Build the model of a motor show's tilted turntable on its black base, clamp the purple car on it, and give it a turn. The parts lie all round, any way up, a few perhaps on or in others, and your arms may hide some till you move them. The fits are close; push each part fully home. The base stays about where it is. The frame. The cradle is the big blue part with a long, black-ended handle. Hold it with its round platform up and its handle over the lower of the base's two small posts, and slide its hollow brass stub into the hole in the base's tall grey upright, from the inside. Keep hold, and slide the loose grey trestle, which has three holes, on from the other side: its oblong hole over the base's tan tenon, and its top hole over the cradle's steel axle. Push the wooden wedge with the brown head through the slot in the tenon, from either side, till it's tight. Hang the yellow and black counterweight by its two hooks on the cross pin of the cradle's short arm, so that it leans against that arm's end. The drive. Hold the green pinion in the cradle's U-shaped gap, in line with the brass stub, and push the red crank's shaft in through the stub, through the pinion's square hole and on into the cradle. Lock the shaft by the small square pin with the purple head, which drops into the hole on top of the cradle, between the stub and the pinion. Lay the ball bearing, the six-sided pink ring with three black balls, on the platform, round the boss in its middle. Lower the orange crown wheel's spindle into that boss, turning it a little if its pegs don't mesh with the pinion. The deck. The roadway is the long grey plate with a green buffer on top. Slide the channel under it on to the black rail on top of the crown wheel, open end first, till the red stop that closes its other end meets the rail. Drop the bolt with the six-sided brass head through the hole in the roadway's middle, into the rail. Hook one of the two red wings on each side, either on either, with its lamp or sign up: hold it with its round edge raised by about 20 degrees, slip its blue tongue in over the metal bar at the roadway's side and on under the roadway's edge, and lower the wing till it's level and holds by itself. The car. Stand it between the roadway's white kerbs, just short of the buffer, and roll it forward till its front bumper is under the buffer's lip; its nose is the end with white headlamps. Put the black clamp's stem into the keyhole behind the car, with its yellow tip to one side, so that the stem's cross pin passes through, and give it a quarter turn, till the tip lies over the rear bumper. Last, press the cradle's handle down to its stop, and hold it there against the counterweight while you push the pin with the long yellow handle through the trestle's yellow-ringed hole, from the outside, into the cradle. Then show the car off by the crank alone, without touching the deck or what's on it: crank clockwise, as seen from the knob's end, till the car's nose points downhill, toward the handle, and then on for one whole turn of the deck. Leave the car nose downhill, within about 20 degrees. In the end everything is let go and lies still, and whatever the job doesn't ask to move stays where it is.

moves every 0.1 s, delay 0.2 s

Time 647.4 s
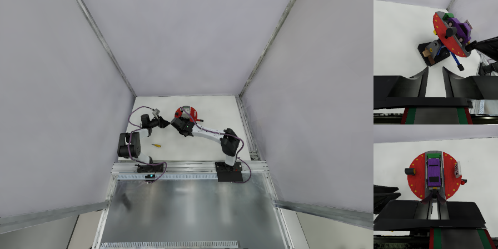C561 R493698370507548588600500492011 L457714376578526557561451438037

R497500500
R497500500
R497500500
R498500500
R498500500
R498500500
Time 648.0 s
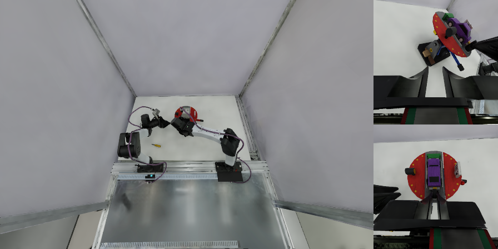C561 R493698370507548588600500493011 L457714376578526557561451438037

hold
hold
hold
hold
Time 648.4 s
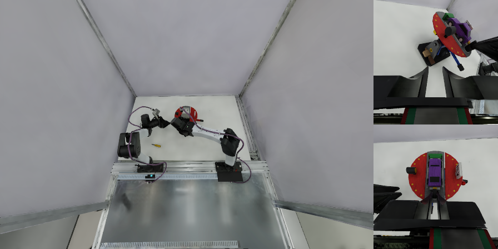C561 R493698370505548588600501493011 L457714376578526557561451438037

hold
hold
R502500499 L499500498499500505500
R503499499500501499491 L498501496498500509500
R503499499500501499531 L495503489497501516500
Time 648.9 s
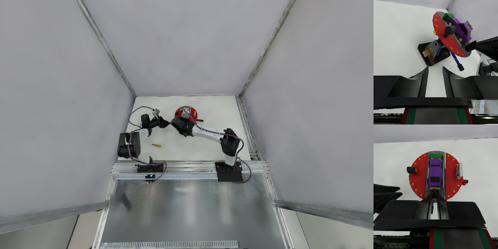C561 R492698370505548588600501494011 L457714376578526557561450438037

R503499499500501499531 L493500485499503522500
R503496494500501499528 L491501480499505526500
R502494489 L489506474497507528500
R503490483 L487512471495508530500
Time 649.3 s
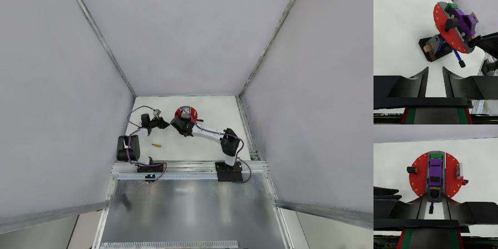C561 R492698370505548588600501494040 L456714373575537555566456439037

R502485478 L486515468494509530500
R502475475 L486515467495511530500
R504464476503504501500 L486512467496513530500
R505447484504504502500 L486510470496513528505
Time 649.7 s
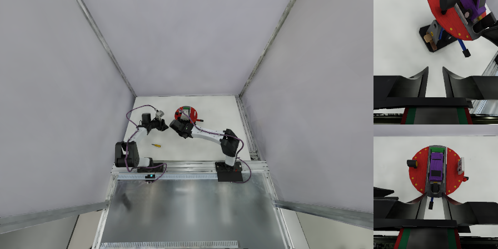C561 R492700365505550586600498496041 L454716366567556549571471436037

R506435491505505504500 L486507473497513526505
R509438497505505503500 L487505478498511521500
R512439500504505502500 L487504480498511520500
R513441501504504500500 L488502482499511519500
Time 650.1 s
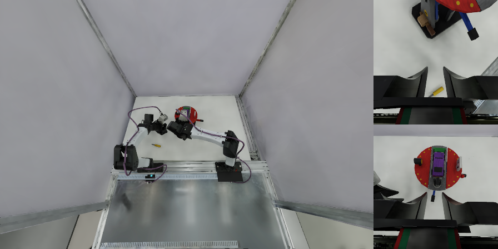C561 R490691360504551586600499496041 L451720358557573539568485428041

R512441502503503499500 L489500483499512518500
R512443505503503498500 L489500482499513519500
R512449507502503495500 L488500481499514520500
R511466507500503493500 L490499483499513518500
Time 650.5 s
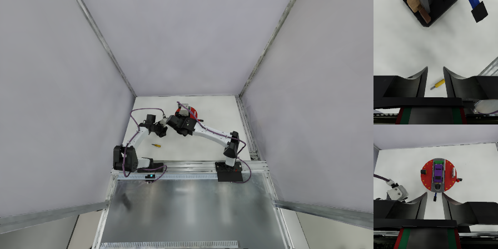C561 R490673360502548587600505495041 L449722352548582532563493422041

R512484505500503491500 L488500482499514519500
R515498503499503491500 L487500481499516521500
R513502501500502492500 L486501479499518522500
R510500503501502494500 L485501478498519523500
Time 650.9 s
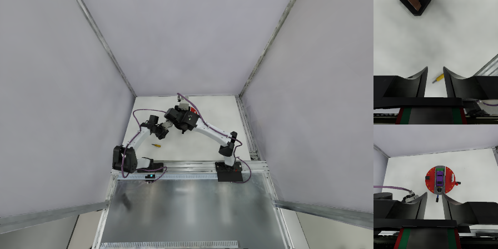C561 R489661361501548588600507495041 L447723347538589525553501415041

R508498503501502495500 L484501478498520524500
R508498503501502495500 L482502478497520524500
R507498503501502496500 L482503478496521524500
R504497504502502498500 L481503478496521524500
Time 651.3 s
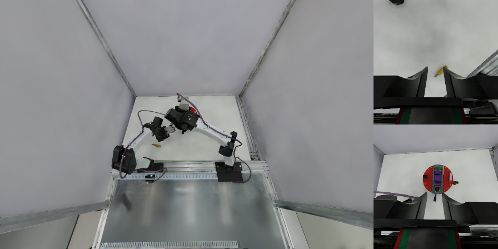C561 R491662361504549587600502495041 L445725341522596517534509406041

R502496503 L481505477495521524500
R501496502 L480507476494521525500
R500497501 L478510476493521525500
L477512476492520525500
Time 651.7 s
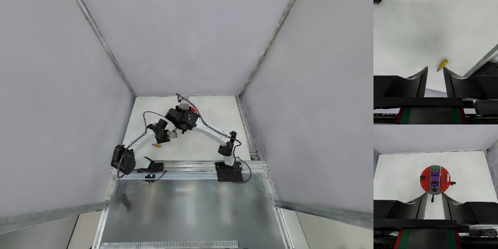C561 R492662362506548588600500493041 L443725338509598515516513402041

L478511478492516521500
L479509481492514519500
L480508483492514518500
L481509483492515519500
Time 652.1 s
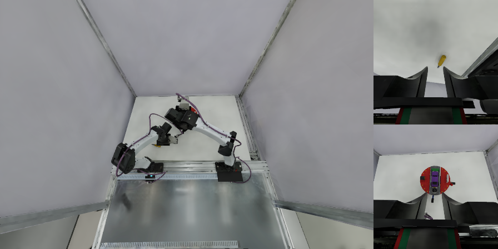C561 R493661362506547588600500493041 L441727334496599512497512401041

L482508483492513517500
L482508484492513517500
L481508486493513518500
L483507487493511516500
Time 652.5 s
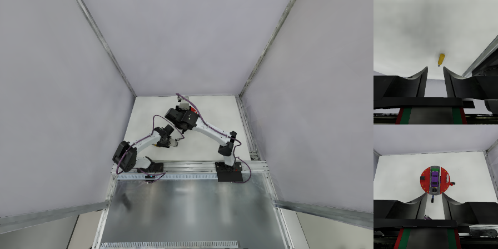C561 R493661362507547588600500493041 L440729333487599511485509401041

L484505488494508513500
L485502490495505510500
L485501490495504508500
L486501490495504508500
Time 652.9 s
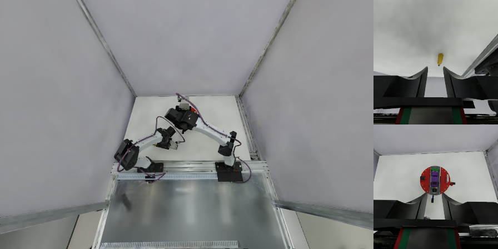C561 R493661362506547588600500493041 L439730332481598510478506403041

L486501490495503508500
L487501490495503507500
L491500492496502505500
L495500495497501503500
